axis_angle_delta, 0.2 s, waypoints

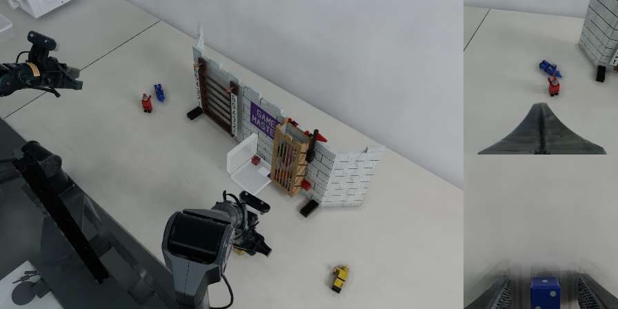R 252 -189 13, 25 3 -97, 14 -99 1, 54. L 185 352 289, 78 23 -58, 28 -96 0, 0. Camera -108 -512 1010, 43 43 -79, 70 -71 -1

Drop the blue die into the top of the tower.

right position: 0.4 0.0 0.0; rotation: 0.20 -0.57 -0.79 0.2; gripper: 5.4
left position: 0.0 0.0 0.0; rotation: -0.40 0.29 -0.87 0.1
